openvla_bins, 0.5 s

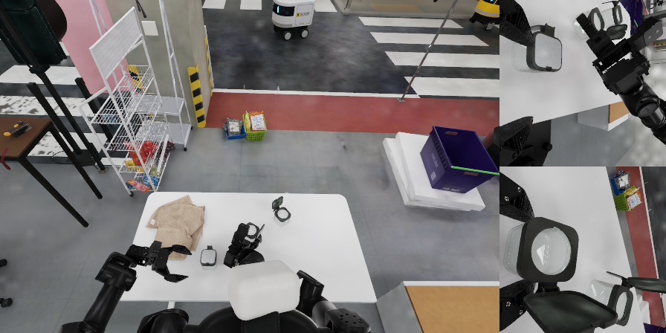R 0 361 1303, 31 -9 95, 91 33 -26, 75. L -258 439 1097, 86 34 39, 0 75 -66, 92. Camera 1251, 2 -66 -75

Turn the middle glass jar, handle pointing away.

130 124 121 128 117 115 172 128 128 128 128 128 128 253
